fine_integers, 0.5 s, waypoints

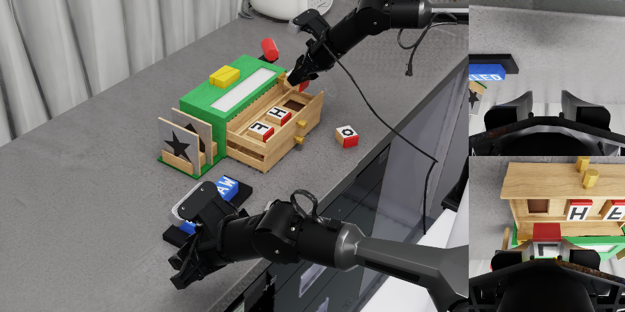R 390 -176 147, 60 9 -79, -9 100 4, 33. L 256 325 117, 74 6 -67, -8 100 0, 40. Camera -188 752 806, 49 -60 -63, -78 -63 0
39000,-17607,14659,-963,24853,894,3344,25579,32474,11660,-898,22977,379,3970

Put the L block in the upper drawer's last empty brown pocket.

39764,-18378,11262,-710,25712,407,0,25576,32471,11689,-887,22963,389,4054
